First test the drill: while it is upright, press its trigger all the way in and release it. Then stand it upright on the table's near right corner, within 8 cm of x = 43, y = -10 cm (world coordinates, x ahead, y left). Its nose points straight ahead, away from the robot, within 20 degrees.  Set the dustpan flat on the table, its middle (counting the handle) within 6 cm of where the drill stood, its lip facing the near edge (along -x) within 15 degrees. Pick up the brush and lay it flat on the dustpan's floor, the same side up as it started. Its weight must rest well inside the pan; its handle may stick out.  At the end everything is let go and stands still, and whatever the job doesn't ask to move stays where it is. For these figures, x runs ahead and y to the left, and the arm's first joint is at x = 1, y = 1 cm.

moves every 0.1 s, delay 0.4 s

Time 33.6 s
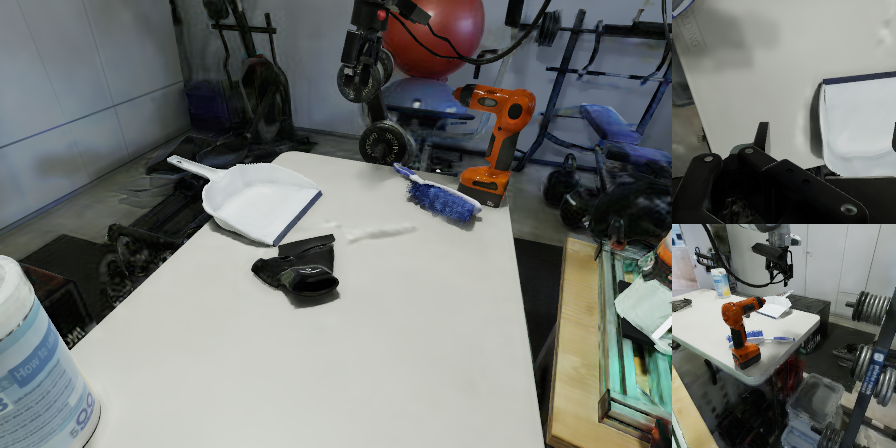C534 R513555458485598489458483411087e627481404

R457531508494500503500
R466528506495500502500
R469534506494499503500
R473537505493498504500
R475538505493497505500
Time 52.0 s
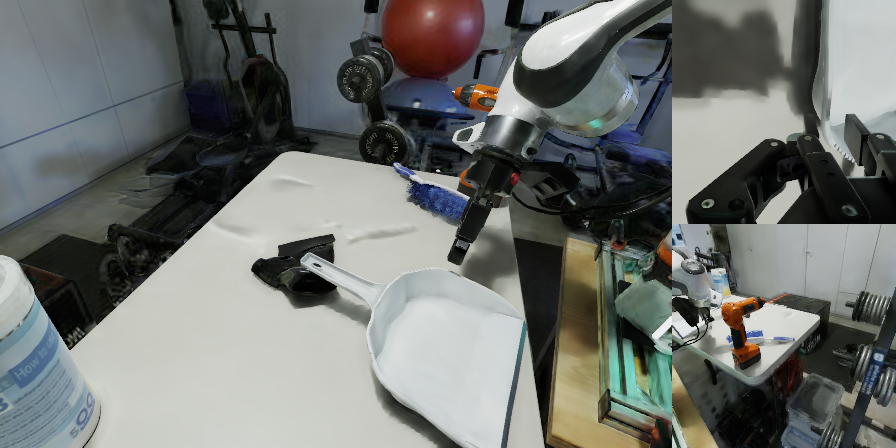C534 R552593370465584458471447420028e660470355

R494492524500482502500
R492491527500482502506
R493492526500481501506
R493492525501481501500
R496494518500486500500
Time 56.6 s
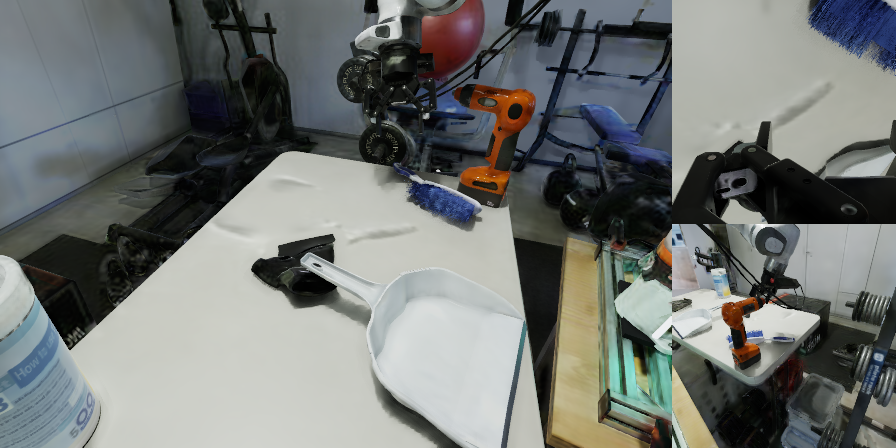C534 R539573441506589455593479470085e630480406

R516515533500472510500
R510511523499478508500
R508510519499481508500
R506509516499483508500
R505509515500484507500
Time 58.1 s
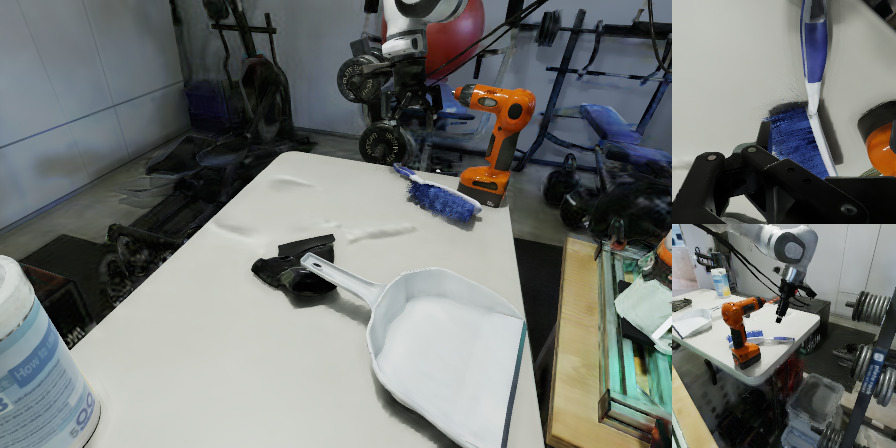C534 R553582467516593468594495533085e630485415

R494505501499497505500
R493505499499497505500
R493505499499497505500
R495505498499498504500
R498504498499499503500
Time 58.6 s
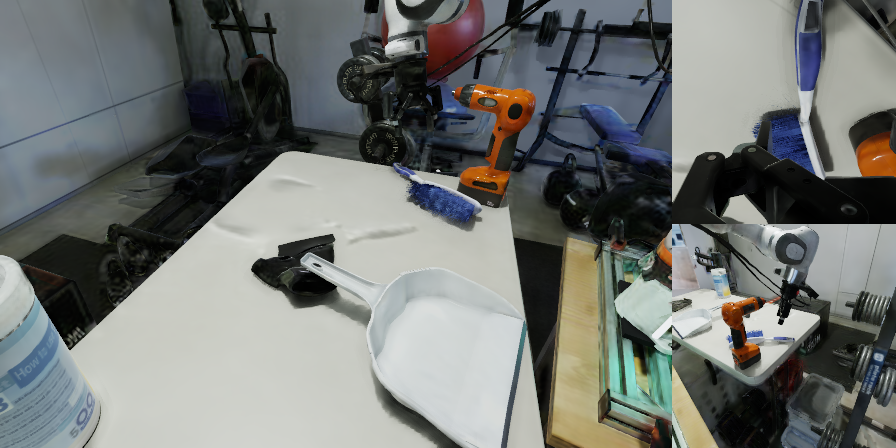C534 R554582469517594469593496536085e631485416

R500503498
R500501498
R500499498
R499498498
R499498498
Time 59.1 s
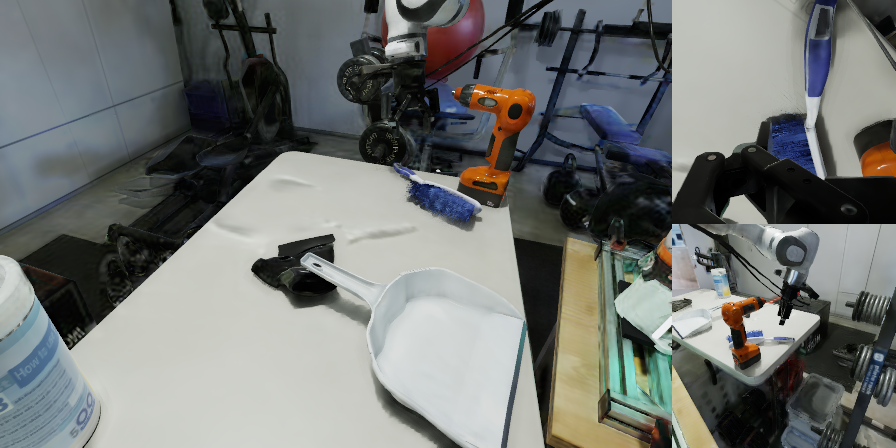C534 R552584469514594469592499539085e631485417

R500498498
R500498498
R500498499
R501498499
R501498500
R501498500
R502499500
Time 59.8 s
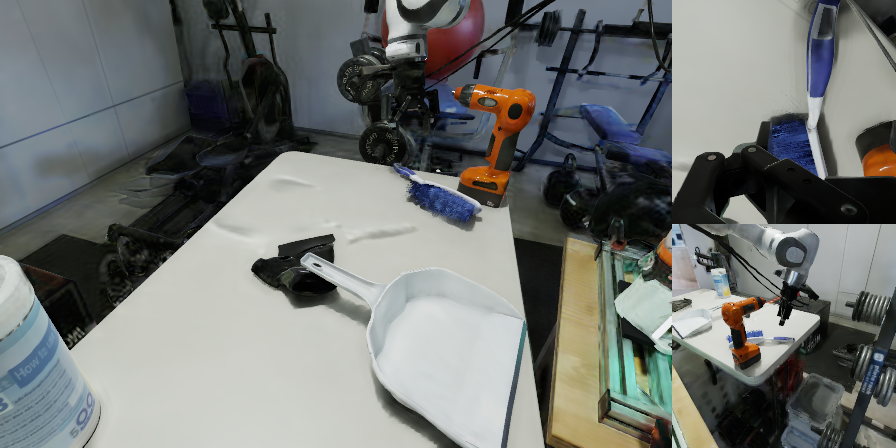C534 R552584469513594468592500539085e632485417

hold
hold
hold
hold
hold
hold
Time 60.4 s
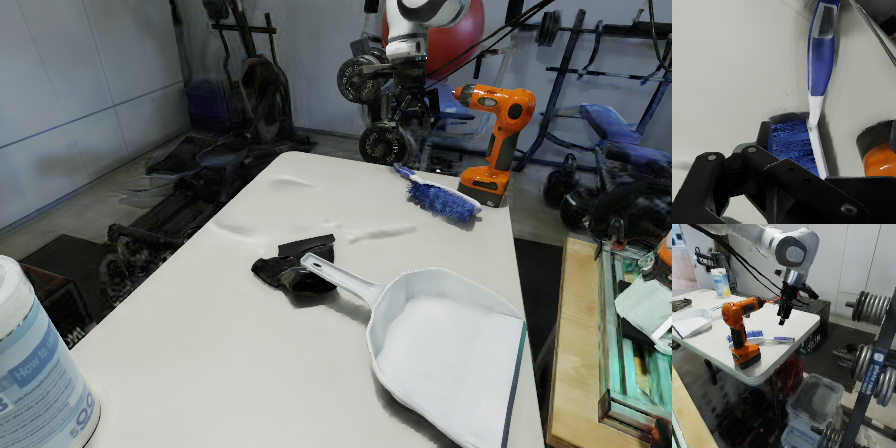C534 R552584468513594468592501538085e632485417

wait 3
R501514497500500500473
R504529494500500500473
R505530493500500499477
R506535491500500499475
R504534491500500500486
R503533491500500500488
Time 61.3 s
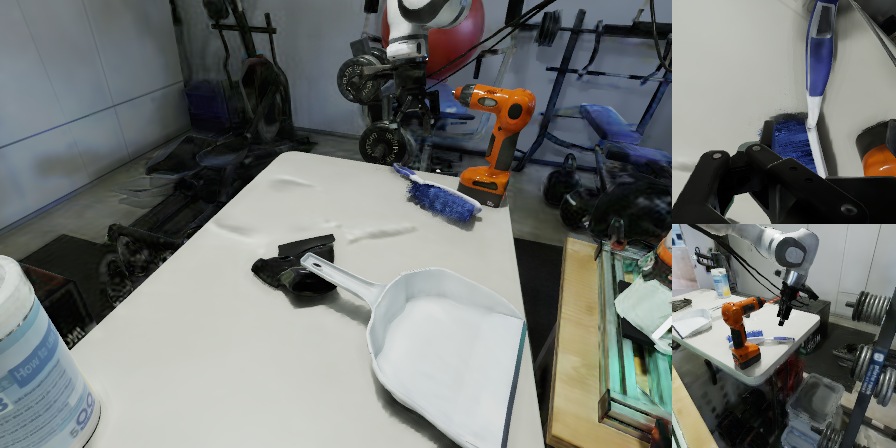C534 R553585468513594468592500538075e632485417

R502530492e503506511
R501523494e504507512
R500520497
R499517500
R498516500
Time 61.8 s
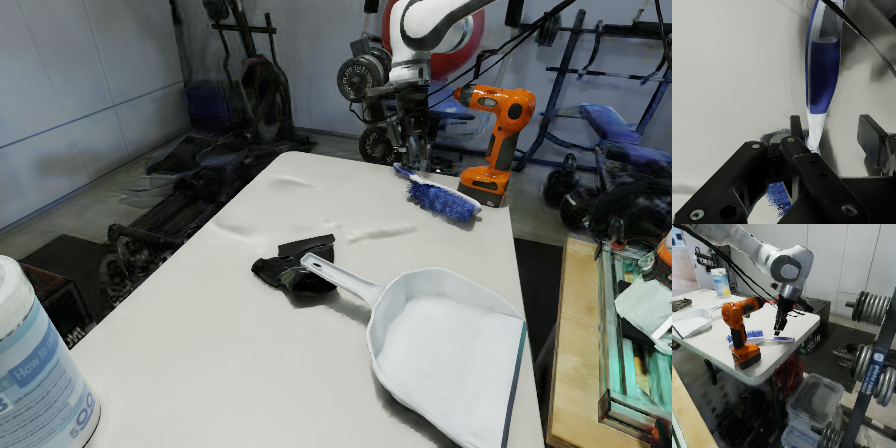C534 R555597465513594468593500538045e632485417

R497515500
R497514500
R497514500
R497514500e504509515
R497512501e505509516
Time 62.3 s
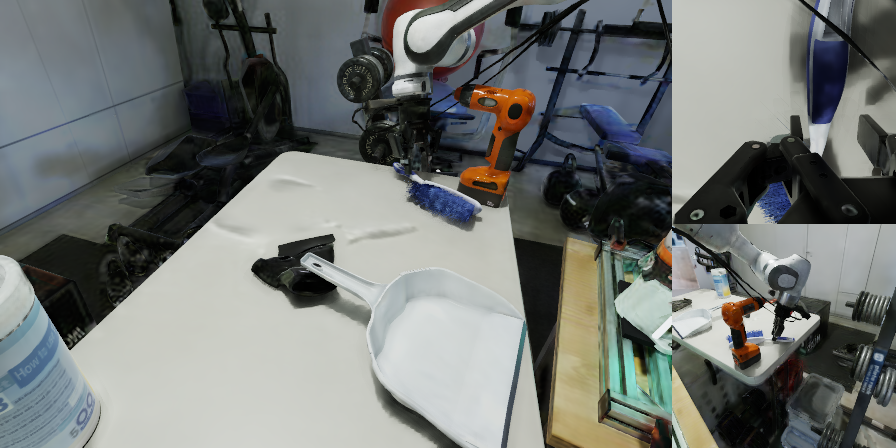C534 R557603462512594467593502538045e633485419

R496509502
R495506504
R495505505
R494504504
R494503504
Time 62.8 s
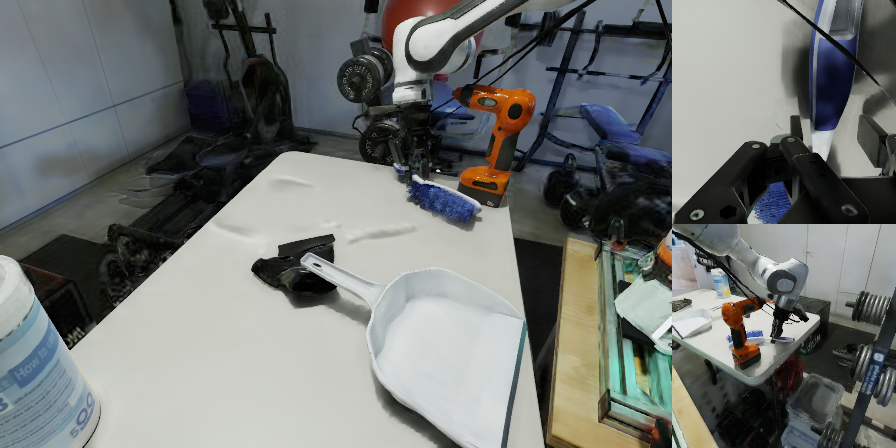C534 R557606461512594467592501538045e634486420

R495502504
R496501504
R498500503
hold
hold
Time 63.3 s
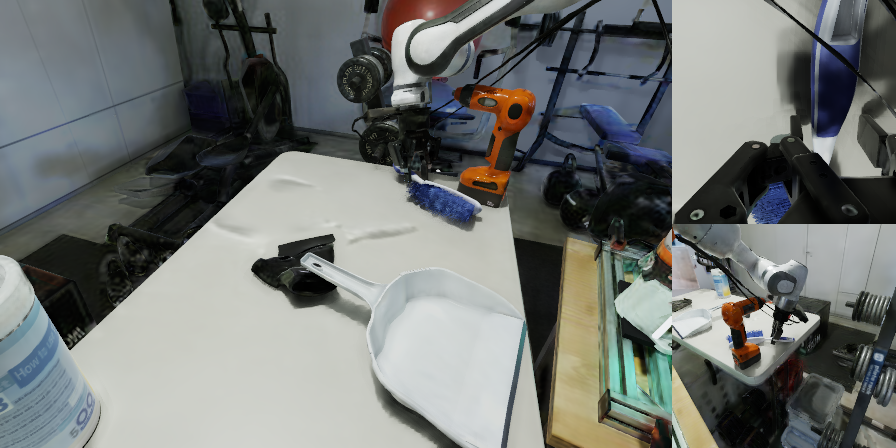C534 R557607461513594468593500538045e635487422

R501498499
R502498498
R502499498
R502499498
R502499498
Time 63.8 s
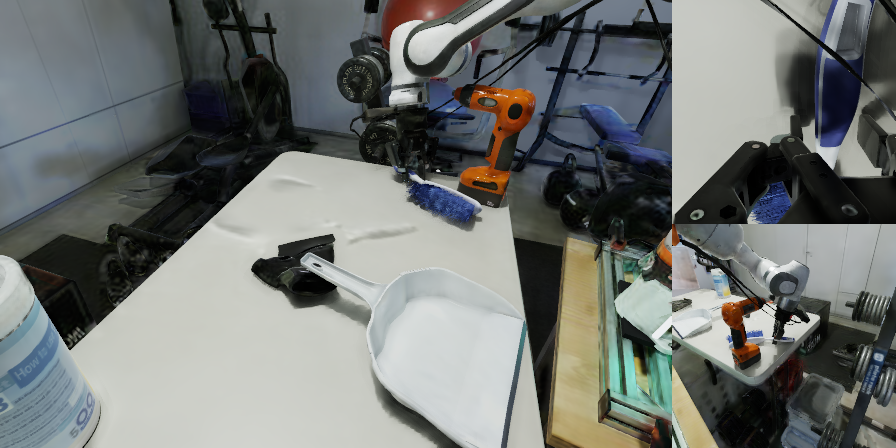C534 R556608462512594468593501537045e634488423

R502499499
R502499499
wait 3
R500499500500500500460
R500499500500500500460
R500499500500500500460
R500499500500500500469
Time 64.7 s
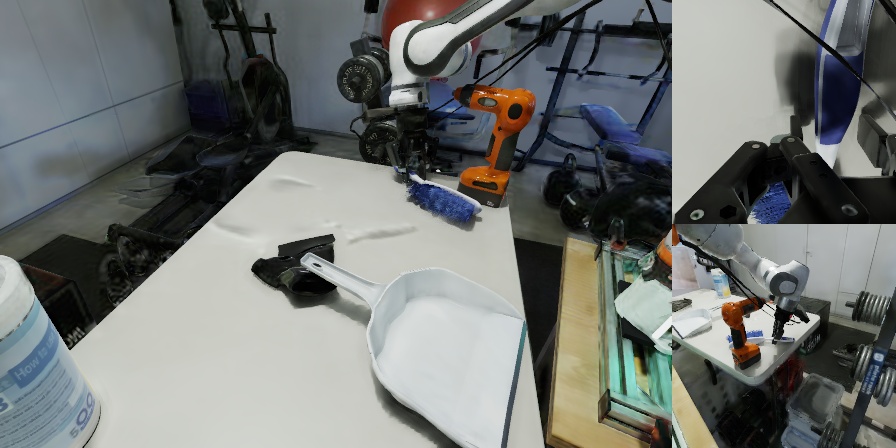C534 R556608462513594468593500538045e634488423

R500499500500500500479
R500499500500500500479
R500499500500500500479
hold
R498485505
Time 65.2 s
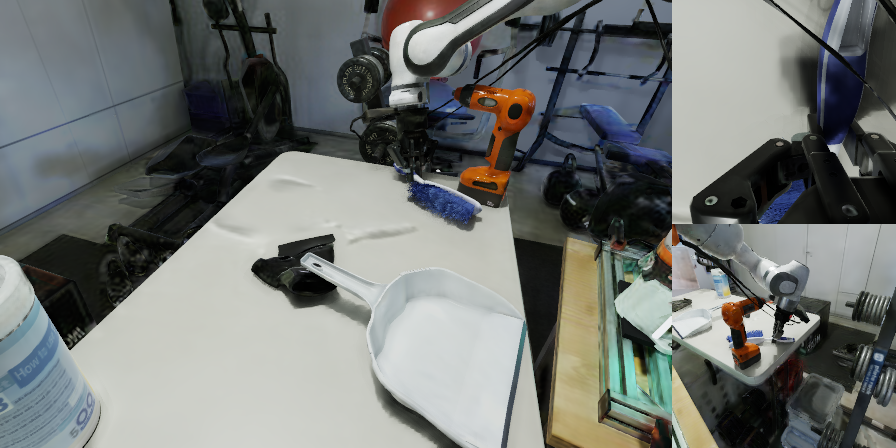C534 R556608462513594468593500538021e634488423

R496471509
R494454515
R491443518
R491446515
R491454512e505500502
R492473505e505502505
R495489501
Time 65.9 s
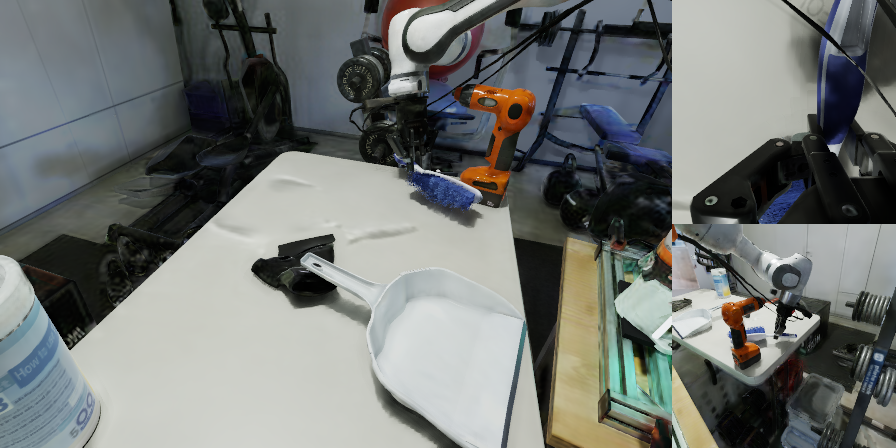C534 R556600465514594469593499538021e635487422

R498500501
R499504500
R498505500
R498505500
R498504501
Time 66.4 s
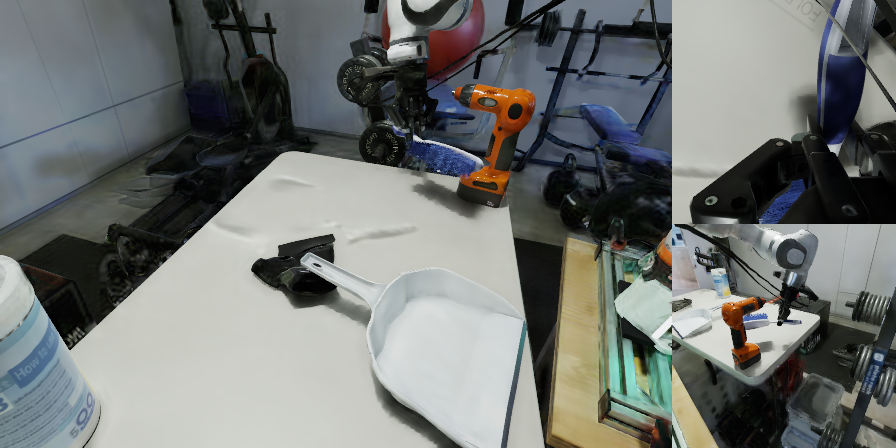C534 R553585469514594469592499538020e636486421

R498503502
R498501502
R498500502
hold
hold
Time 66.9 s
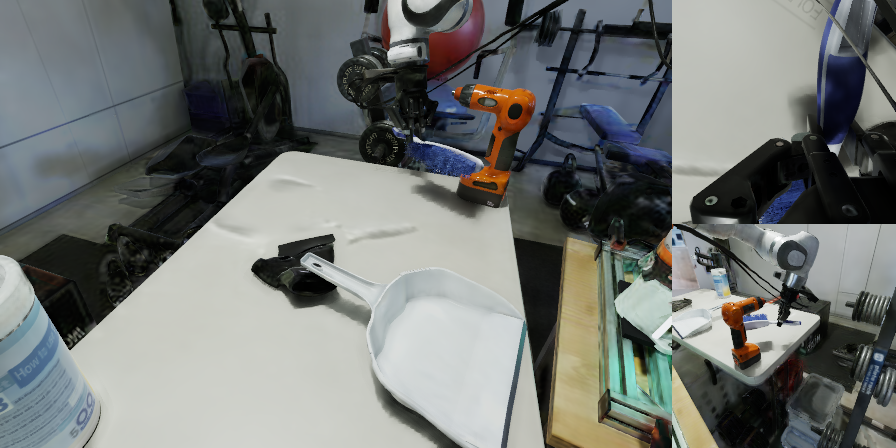C534 R554586468513594468593500538020e636487422

hold
hold
hold
R491500488501504500490
R481499476501507500490
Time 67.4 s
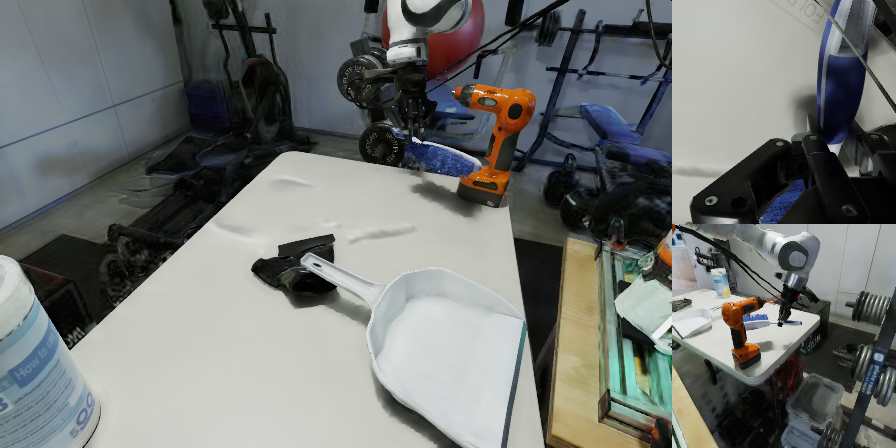C534 R553586469513594468593500538020e636487422

R478500472500508500490
R473501465500509501490
R470502461500511501490
R469502459500513502490
R476502466500510502490
R477501467501511502490
R477500466501512501490
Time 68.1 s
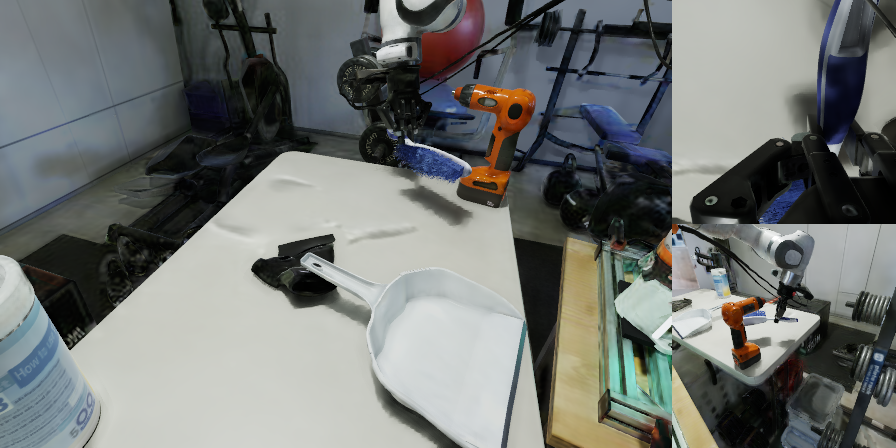C534 R547585462512594467595499531020e634487421

R474499462501513501490
R479498467501510501490
R482498464501511502490
R484498461502513502490
R484498457502516502490
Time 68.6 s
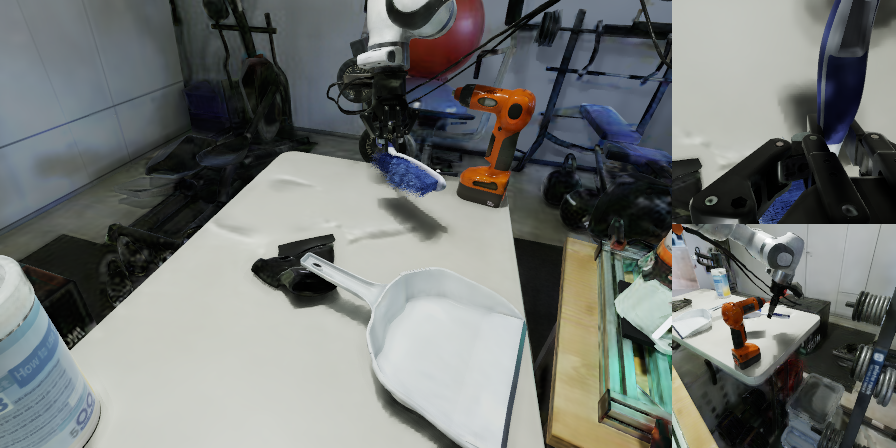C534 R536586450508593465598499518020e632487419

R489498465502513501490
R495498462502514501490
R499499460502516501490
R501499455502519501490
R504500465503515501490
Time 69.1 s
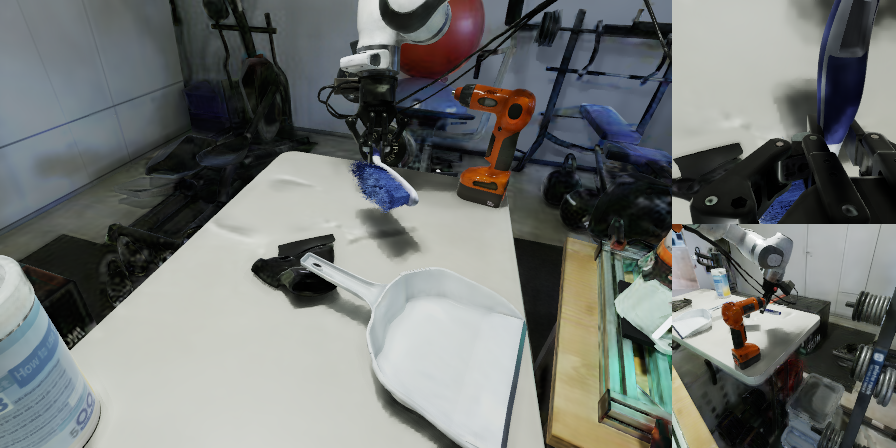C534 R526586436503593464600499504020e630485416

R510500465504516501490
R514499463504517501490
R516500459504519501490
R522500458504521501490
R526500459505522501490
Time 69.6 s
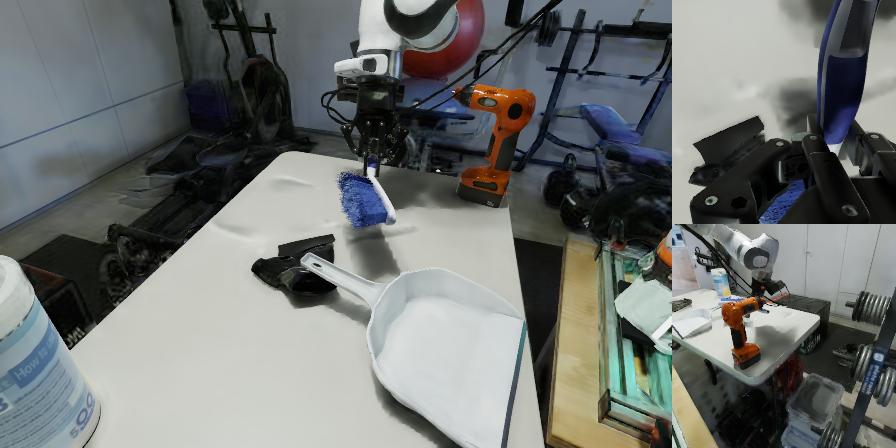C534 R523585421497593463599498488020e631480408

R529500462506522500490
R533500466507522500490
R534500468507522501490
R535500469507522501490
R528500482508517502490
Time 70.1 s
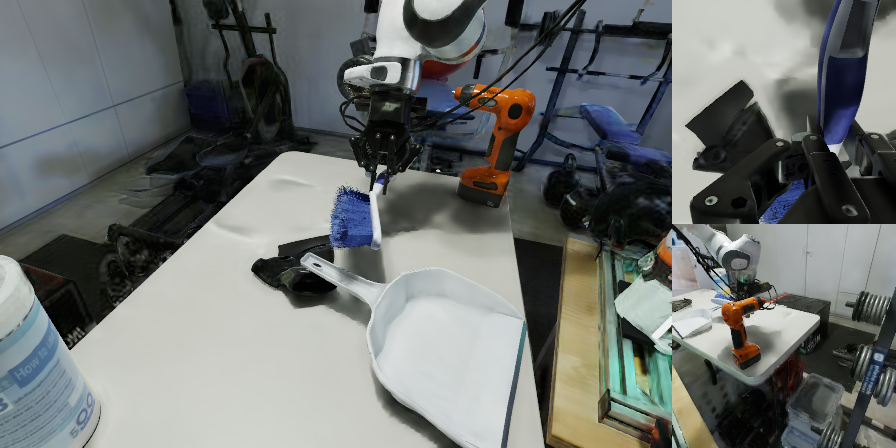C534 R525585403490592462595497467020e635474393

R529499483508517502490
R530498482507518502490
R532498477506520503490
R527497484507517503490e541507442
R528496484508517503490e547511443
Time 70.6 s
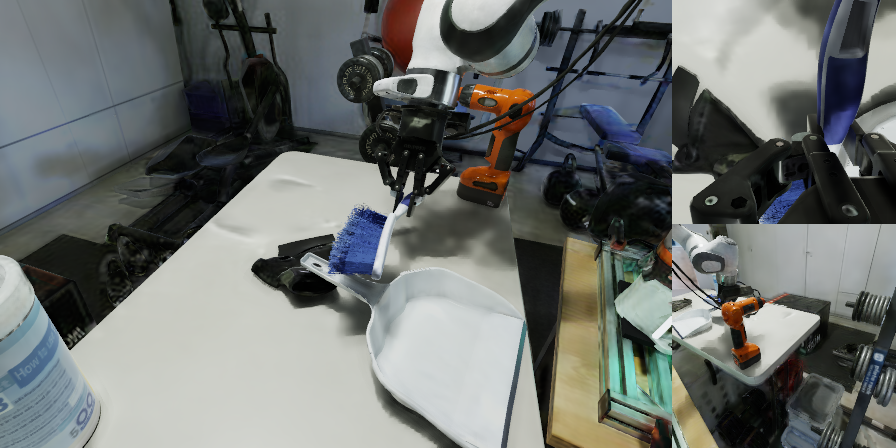C534 R534586387485593465586495449020e643470371

R529494482507519504490
R531494478505520504490
R526493485505517505490
R527492485506517505490
R528492483505518505490
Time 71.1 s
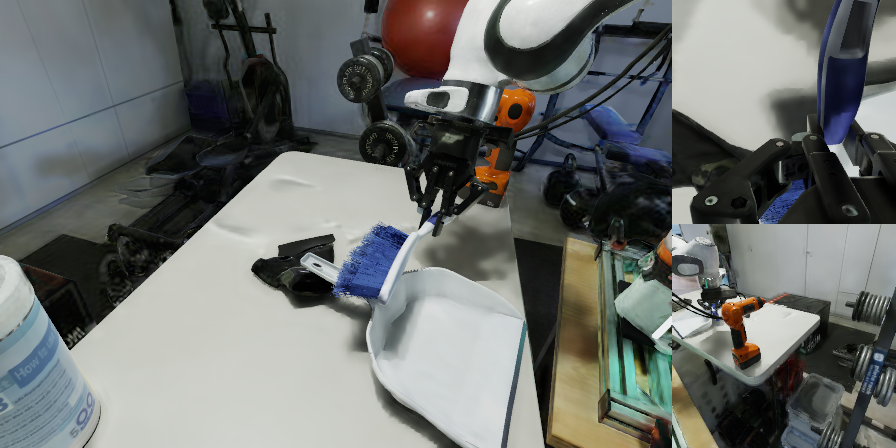C534 R543587375482594470575494434020e653471354

R530492478505520505490
R525492484505517505490
R526492483505517506490
R527492481504518506490
R529492476503519506490
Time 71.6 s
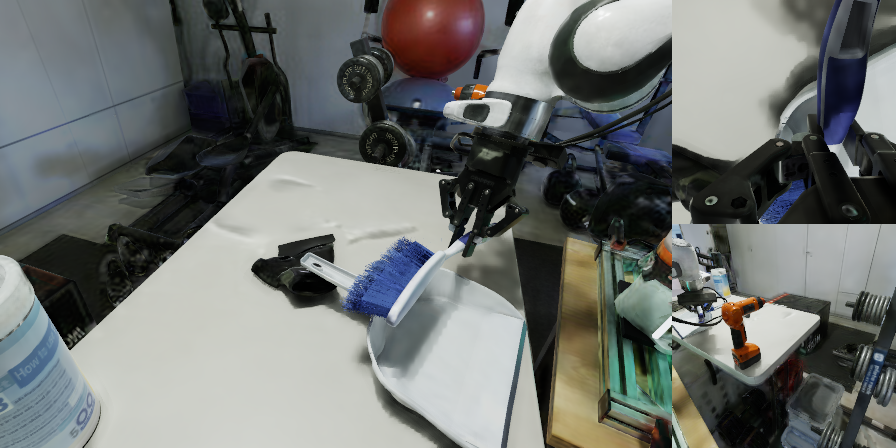C534 R553588363478594475562494422020e667476340

R524492482503516505490
R525492481503516506490
R524493481502516506490
R523493481501515506490
R521493483501514506490
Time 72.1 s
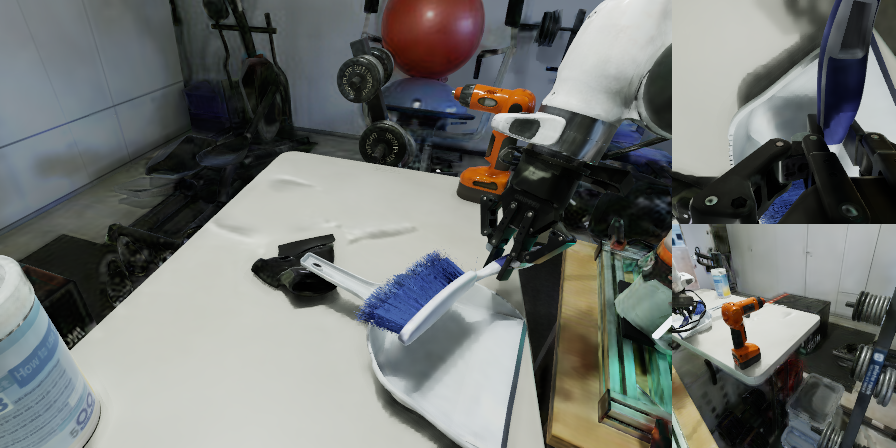C534 R562588352475595483546496411020e686485331

R515492490501511506490
R509496495501508506490
R505500498500506506490
R503503500499504505490
R501502501499504505490
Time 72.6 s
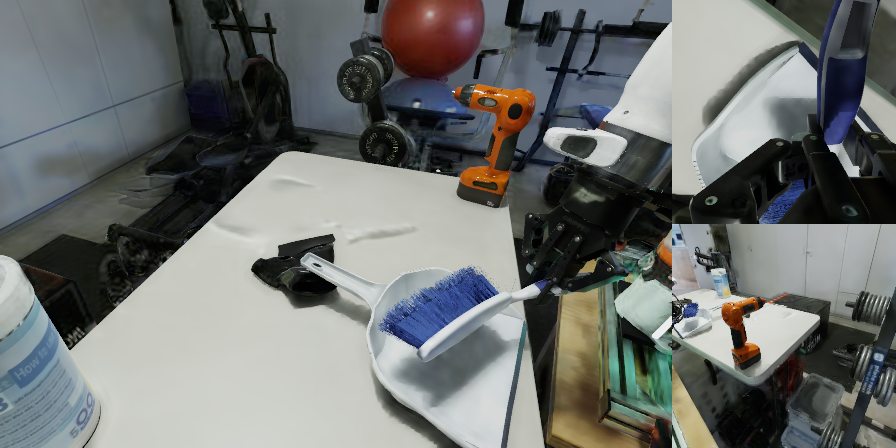C534 R571589342473596489531498405020e702496329

R500501501499503505490e514517497
R499500500499503506490e514518498
R499500500499503506490
R498499501500503506490
R497496502500502506490
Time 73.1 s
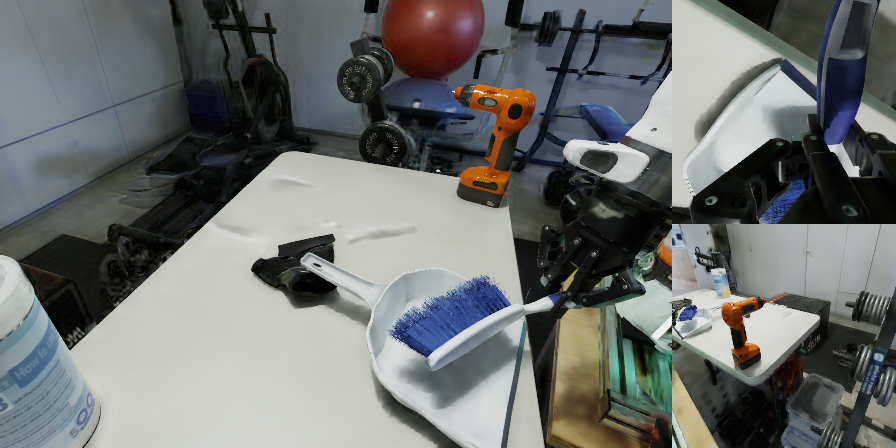C534 R574592339472596492526499404020e708502329

R496494503500502506490
R495492504499502507490
R495492504499502507490
R495492505499501507490
R495492505500501507490
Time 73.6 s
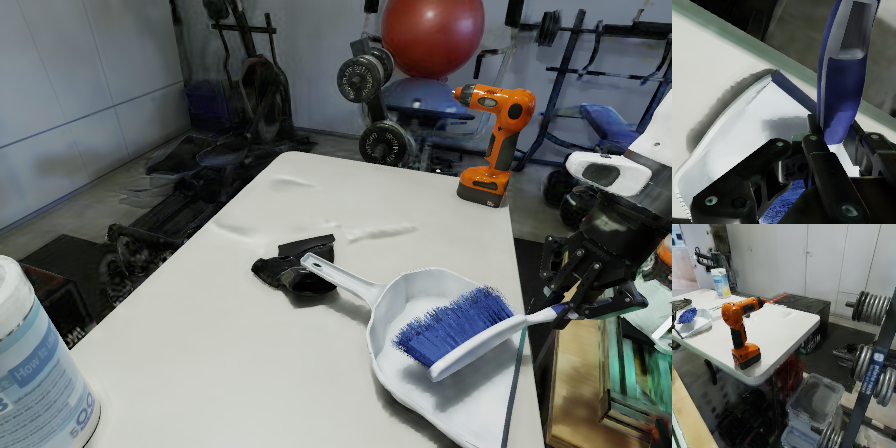C534 R576595337473596492525499403020e708503328

R496492505500501506490
R497494504500500504490
R498496502
R499498501
hold
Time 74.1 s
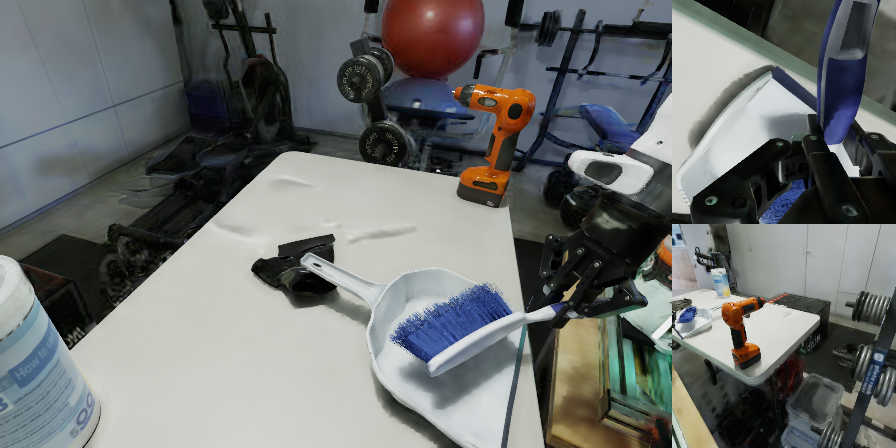C534 R575594338470595492524499403020e710504328

hold
hold
hold
R500515499
R500530499
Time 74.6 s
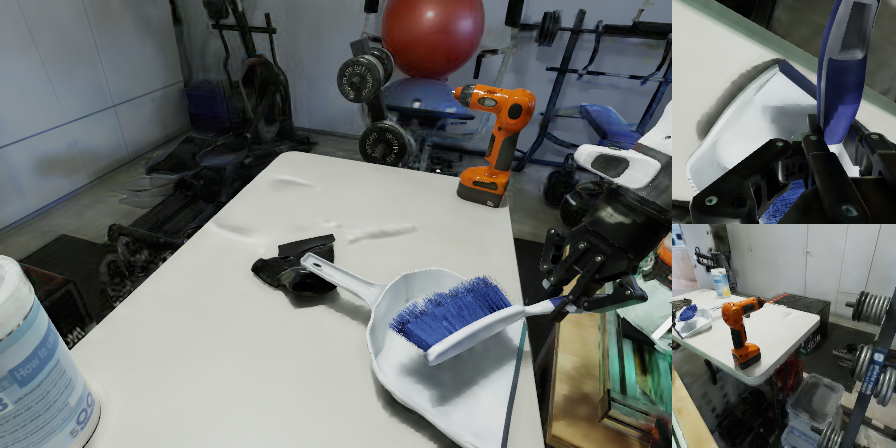C534 R574592339466594492523501403020e712507329

R500536500
R501536501
R499530501
R498525500
R497517499
R497511498
R496507497
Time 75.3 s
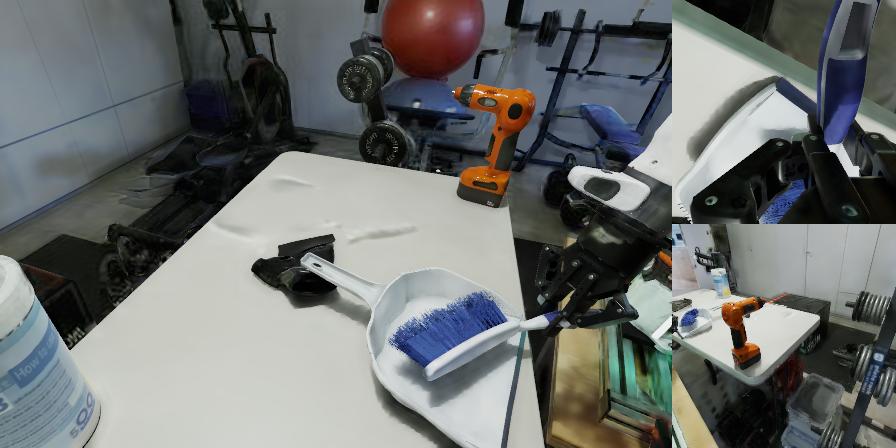C534 R575600339465593491524500403020e709504328

R496505496
R496505496500500499523
R497504496500500499523
R498503497500500499523
R499502498500500499514
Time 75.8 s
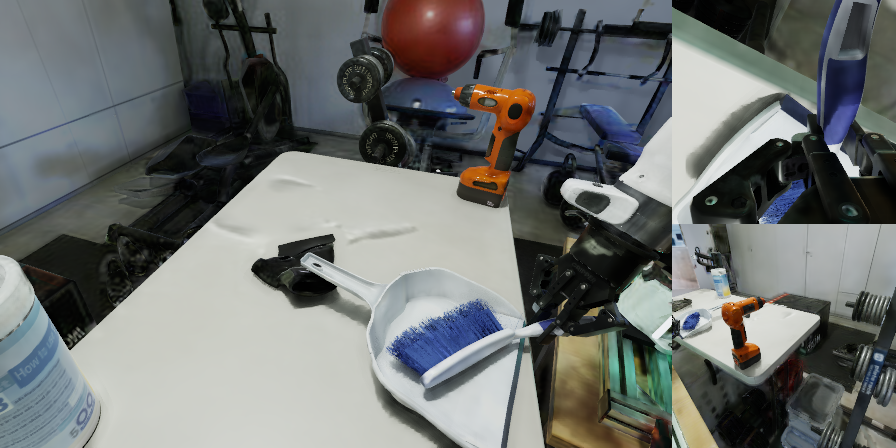C534 R575604339466594492523500403020e706502327

R500487499
R501472500
R500453500501500499513
R500440498500500499513
R500434495500501499530
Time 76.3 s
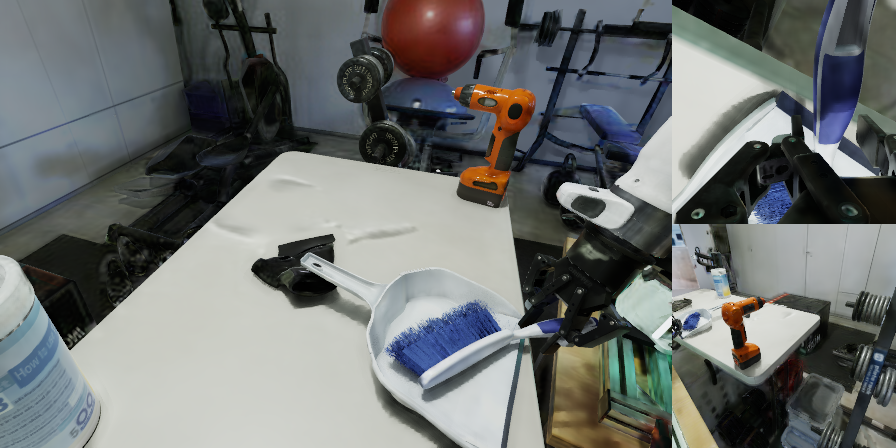C534 R574605338466594492523500403044e704501326

R499433495501501500520
R502442496501502500530
R504452497501502499520
R507470500502503498510
R509483503502503498500
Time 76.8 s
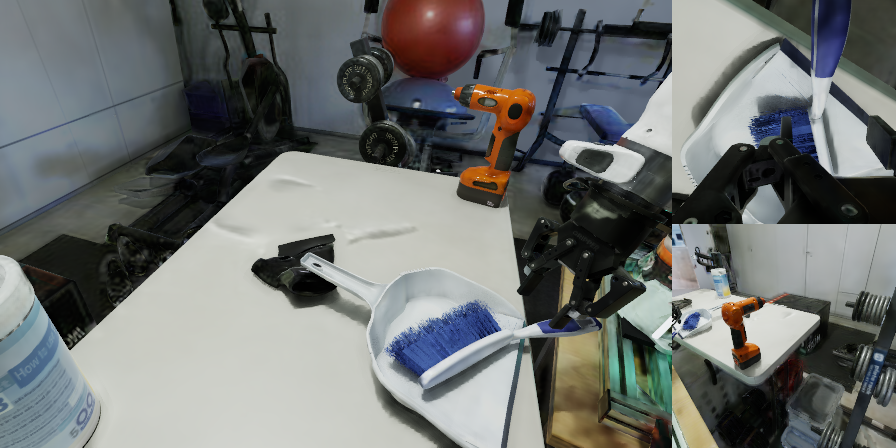C534 R570589338467594490525499403062e706501328

R510492505502503498500
R511495505502503498500
R512496505502503497500
R512496505502503497500
R510496504501502498500
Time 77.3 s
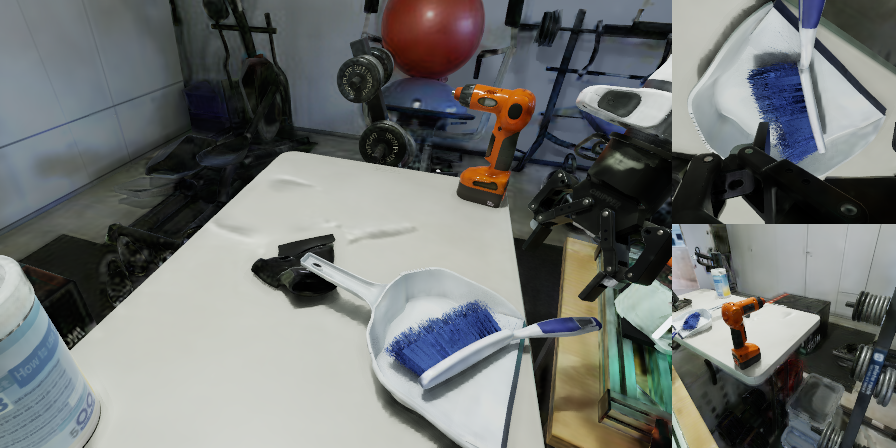C534 R567575336465593490526499403087e709504328

R506497502
R504499501
R503501500
R502502500
R501502500
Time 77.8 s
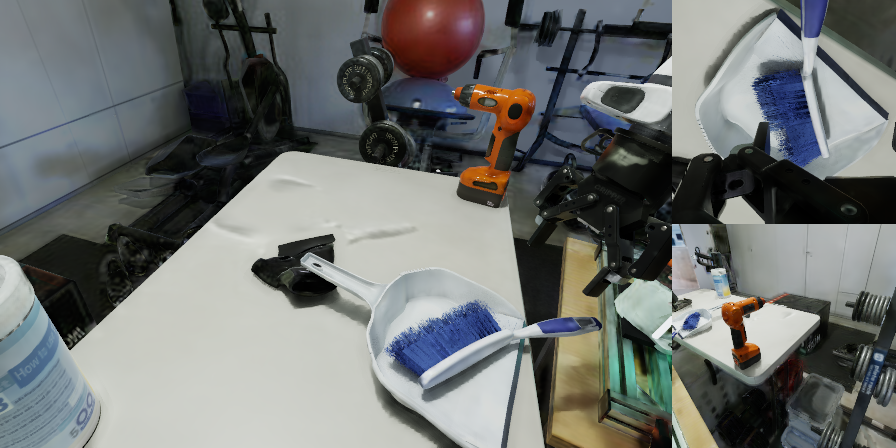C534 R569574337467594492524500403087e710505327

R501502500
R501502500
hold
hold
hold
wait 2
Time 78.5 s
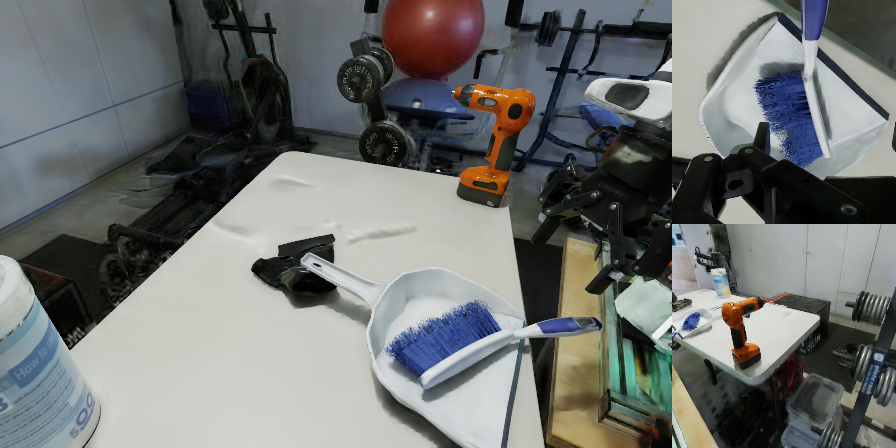C534 R570574337467594492523500403087e710507327

hold
hold
hold
hold
hold
hold
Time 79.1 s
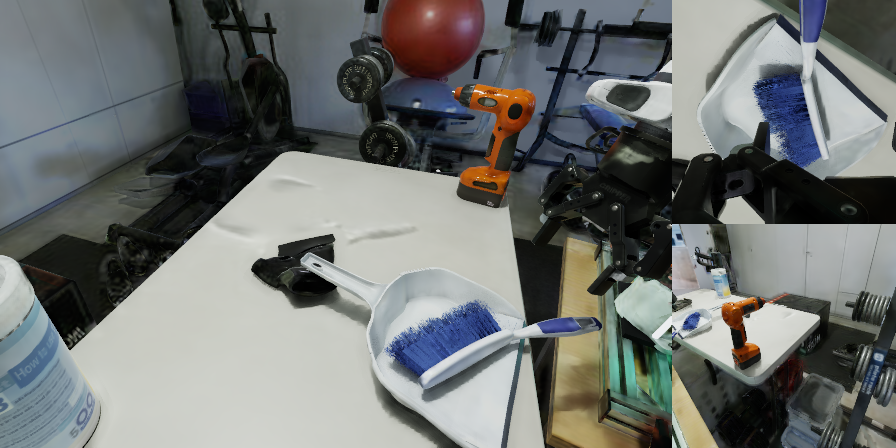C534 R570574337467594492524500403087e711507327

hold
hold
hold
hold
hold
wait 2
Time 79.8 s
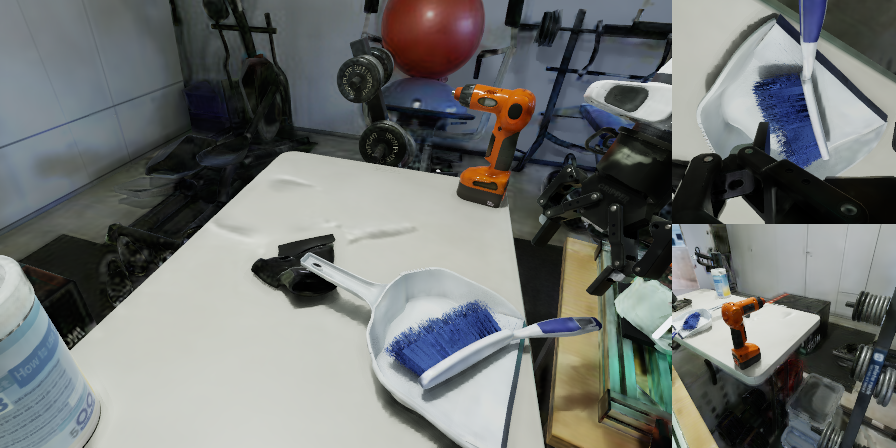C534 R570574337467594492524499403087e711506328

hold
hold
hold
hold
hold
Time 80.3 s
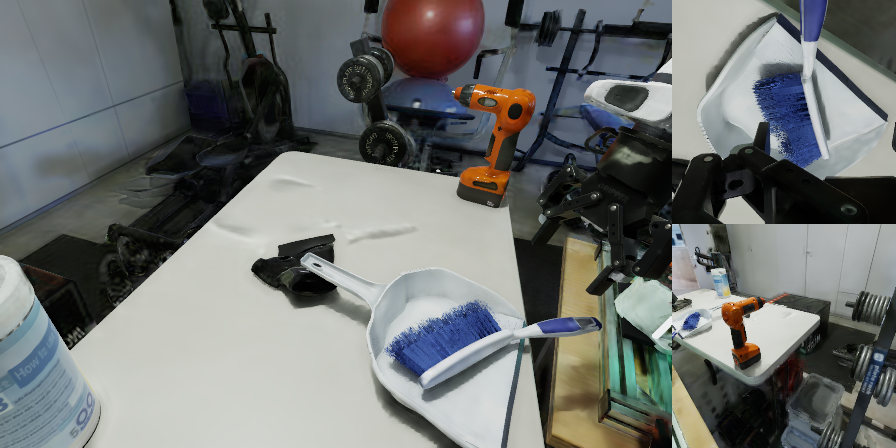C534 R570574337467594492524500403087e711506328

done
